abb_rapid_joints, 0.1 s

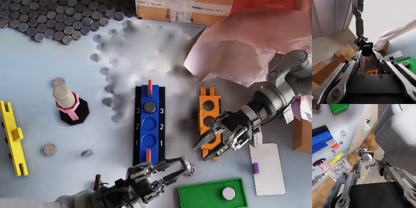R joints -131 -35 54 100 -84 -13 75, 255 -93 236, -41 90 -16, -76 -24 60, 46. L joints 162 36 -63 -121 17 -27 -53, 233 -34 232, 21 -97 14, -71 -26 -66, 33. Camera 118 44 1002, 34 -7 -94, -20 -98 0
T_ROB_R: MoveAbsJ [-130.6,-34.8,53.9,99.7,-84.4,-12.9,75.2], vmax, fine, tool0;
T_ROB_R: g_MoveTo 45.7;
T_ROB_L: MoveAbsJ [162.1,35.9,-63.1,-121.3,17.2,-27.5,-52.8], vmax, fine, tool0;
T_ROB_L: g_MoveTo 32.6;

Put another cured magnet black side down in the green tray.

T_ROB_R: MoveAbsJ [-130.7,-34.9,54.0,99.7,-84.4,-12.8,75.2], vmax, fine, tool0;
T_ROB_R: g_MoveTo 46.7;
T_ROB_L: MoveAbsJ [161.3,37.1,-61.4,-120.9,17.7,-27.0,-54.2], vmax, fine, tool0;
T_ROB_L: g_MoveTo 0.0;
